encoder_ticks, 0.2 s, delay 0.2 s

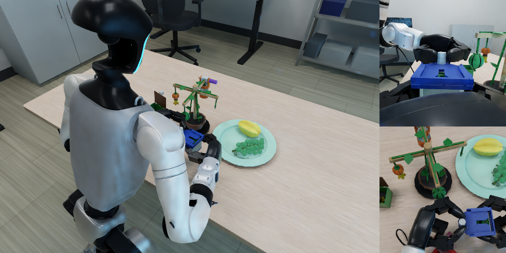R joints 3 -37 14 -22 19 3 0, 191 -58 118, -4 100 3, 100 3 2, 47, tips -36 55 134, -38 110 127, -59 42 53. L joints 2 13 -29 -38 3 29 15, 187 -18 145, 7 -100 3, 100 7 -1, 12, tips 23 74 117, 24 95 119, 54 44 49. Camera -220 -413 694, 55 48 -68, 66 -75 0
2085,1630,2209,1801,2259,2080,2044,47,-36,55,134,-38,110,127,-59,42,53,2072,2191,1713,1619,2080,2383,2213,12,23,74,117,24,95,119,54,44,49

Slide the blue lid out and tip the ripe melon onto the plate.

2084,1630,2209,1801,2259,2081,2044,0,-36,55,134,-38,110,127,-59,42,53,2101,2230,1771,1610,2042,2346,2178,0,23,74,117,24,95,119,54,44,49
